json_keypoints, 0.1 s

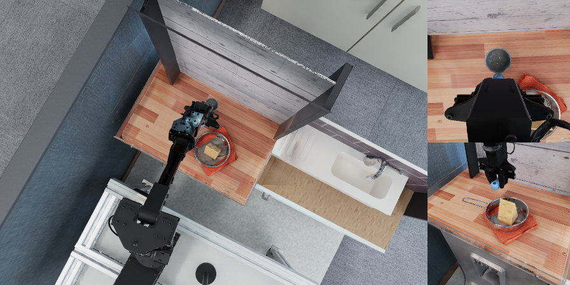R 348 54 60, 17 0 -98, -3 -100 -1, 22. Camera 236 -42 902, 8 5 -100, 49 -87 0
{"arm": {"points": [327.2, 53.9, 178.4, 348.8, 75.0, 60.4, 347.5, 33.3, 60.1]}}

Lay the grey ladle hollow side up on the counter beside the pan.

{"arm": {"points": [324.2, 89.3, 168.7, 344.6, 103.5, 50.5, 344.4, 76.1, 50.4]}}
